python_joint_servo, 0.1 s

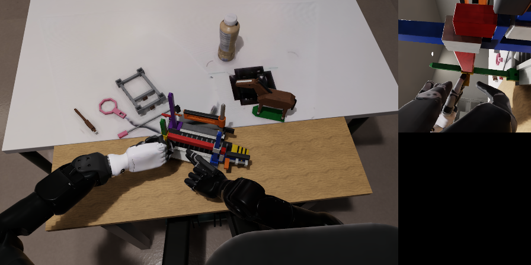R joints -36 -10 49 -18 117 -22 -72, 433 70 113, 76 64 14, 14 5 -99, 33, tips -1 89 172, -2 142 179, -14 100 120, -32 100 120, -50 102 118. L joints -51 55 -66 -1 105 -3 32, 475 138 123, 82 -31 -48, -33 -94 4, 23, tips -1 101 164, -4 142 174, 7 102 116, 26 106 115, 44 111 111. Camera 117 64 872, 44 -3 -90, -8 -100 0
right.servo_j([-0.632, -0.183, 0.861, -0.309, 2.050, -0.388, -1.255])
right.gripper.move(0.033)
right.move_thumb(-0.001, 0.089, 0.172)
right.move_index(-0.002, 0.142, 0.179)
right.move_middle(-0.014, 0.100, 0.120)
right.move_ring(-0.032, 0.100, 0.120)
right.move_little(-0.050, 0.102, 0.118)
left.servo_j([-0.892, 0.955, -1.161, -0.016, 1.840, -0.055, 0.562])
left.gripper.move(0.023)
left.move_thumb(-0.001, 0.101, 0.164)
left.move_index(-0.004, 0.142, 0.174)
left.move_middle(0.007, 0.102, 0.116)
left.move_ring(0.026, 0.106, 0.115)
left.move_little(0.044, 0.111, 0.111)

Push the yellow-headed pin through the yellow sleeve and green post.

right.gripper.move(0.039)
right.move_thumb(-0.001, 0.090, 0.172)
right.move_index(-0.001, 0.141, 0.179)
right.move_ring(-0.032, 0.100, 0.119)
left.servo_j([-0.884, 0.970, -1.162, -0.030, 1.834, -0.056, 0.571])
left.gripper.move(0.030)
left.move_thumb(-0.001, 0.101, 0.163)
